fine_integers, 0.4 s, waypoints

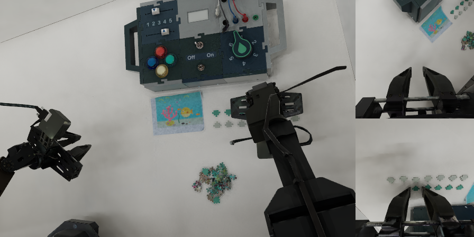R 376 -168 14, 1 2 -100, -7 100 2, 27. L 282 265 137, 24 -22 -94, -61 -79 3, 30. Camera 292 -200 859, 7 29 -95, 2 -96 -29
37640,-16774,1369,-1076,31260,370,2734,28228,26550,13683,28138,-9603,4581,2969

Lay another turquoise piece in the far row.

37573,-16868,2348,-1048,31286,408,2602,28214,26546,13686,28141,-9583,4559,2978
